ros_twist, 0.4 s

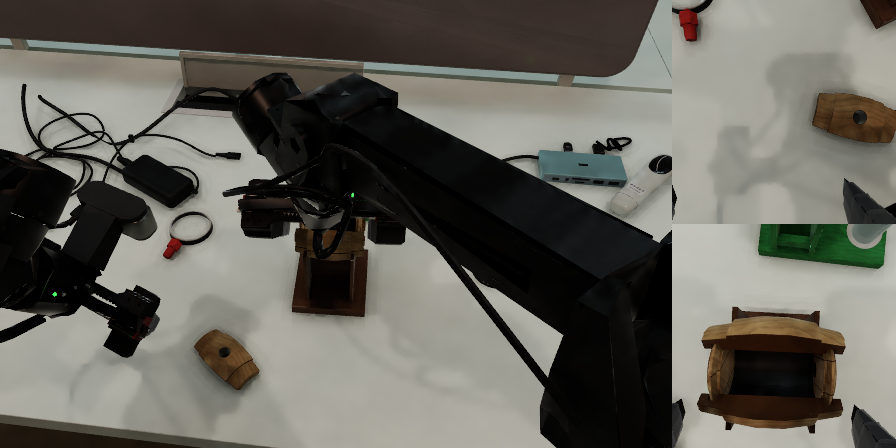R 405 3 130, 47 1 -88, 4 -100 0, 87. L 296 211 105, 44 -20 -88, -40 -92 1, 86. Camera -37 -53 611, 68 7 -73, 11 -99 0

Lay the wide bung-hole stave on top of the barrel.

right_twist: {linear: {x: -0.045, y: -0.060, z: 0.062}, angular: {x: 0.00, y: 0.04, z: 0.07}}
right_gripper: {position: 0.088}
left_twist: {linear: {x: -0.015, y: -0.110, z: -0.065}, angular: {x: 0.00, y: -0.03, z: -0.35}}
left_gripper: {position: 0.088}
